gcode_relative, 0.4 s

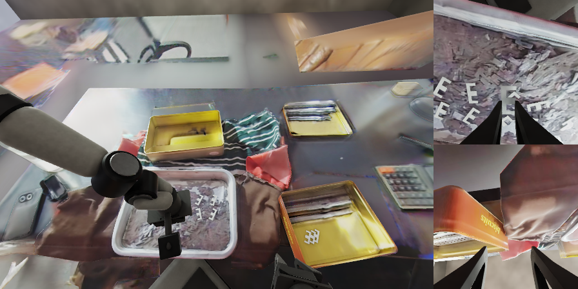R 393 -107 92, 52 37 -77, -51 86 7, 43. L 280 164 82, -7 -10 -99, -81 59 0, 12. Base. Camera 280 -4 590, 42 41 -81, 67 -74 -3

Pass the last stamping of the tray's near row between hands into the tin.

T1 G91 G1 X-31.2 Y56.6 Z43.7 A5.9 B-12.0 C5.2 S44.1
T2 G91 G1 X29.3 Y-23.0 Z39.9 A-2.4 B2.5 C-3.1 S9.2
